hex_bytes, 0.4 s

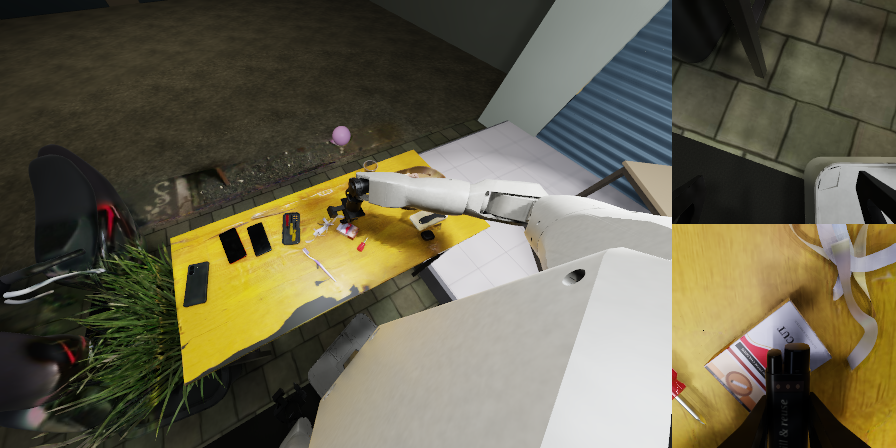R 59 742 455, -13 99 -4, -37 -1 93, 23. L -218 1199 -214, -42 82 40, 70 1 71, 89. Base. Head -45 60. Camera 825, 0 86 50, 100 -1 0

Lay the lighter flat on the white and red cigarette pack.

82380382A7FD81B805DDA80080080080080080001D800800800800800
